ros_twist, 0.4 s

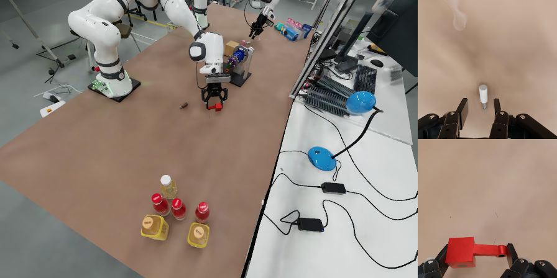R 595 -434 76, 28 -43 -86, -81 -59 3, 77. L 509 515 57, -26 -33 -91, 78 -63 0, 39. Camera 834 -1081 767, -20 53 -83, 89 44 6

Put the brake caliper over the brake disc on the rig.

right_twist: {linear: {x: -0.006, y: -0.001, z: -0.039}, angular: {x: -0.18, y: -0.24, z: 0.51}}
right_gripper: {position: 0.056}
left_twist: {linear: {x: 0.000, y: 0.000, z: 0.000}, angular: {x: 0.00, y: 0.00, z: 0.00}}
left_gripper: {position: 0.038}
